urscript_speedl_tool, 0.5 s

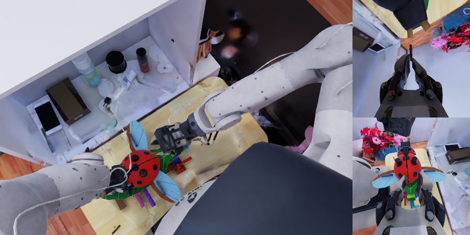R -61 902 178, -79 50 -36, -41 0 91, 27. L -292 917 68, -34 94 -1, 6 1 -100, 3. Camera 1150, 0 95 30, 100 0 0

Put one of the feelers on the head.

speedl(in_tool([0.000, 0.000, 0.000, 0.00, 0.00, 0.00]), a=5) # right
rq_move(199) # right
speedl(in_tool([0.004, -0.002, 0.006, 0.00, -0.04, 0.01]), a=5) # left
rq_move(255) # left
